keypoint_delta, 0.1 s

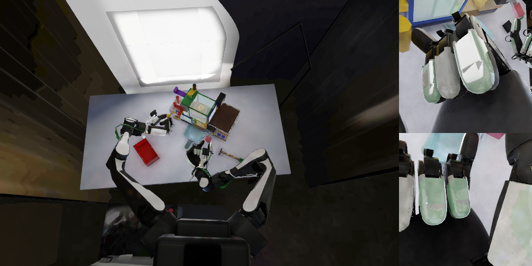R 44 1092 348, 66 34 66, 72 -54 -44, 37, tips 44 108 75, 49 45 80, 24 79 11, 36 79 -5, 51 78 -21. L -179 1112 518, 36 49 79, 83 22 -52, 17, tips 21 -97 66, 22 -51 69, 16 -78 7, 32 -76 -5, 50 -74 -17. Camera 1191, 0 94 35, 100 -1 0

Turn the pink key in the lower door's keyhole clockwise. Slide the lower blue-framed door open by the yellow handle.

R493497493487507506500500504t500499500i500501500 L493500505477497514504503496t500500500i500500500l500500500
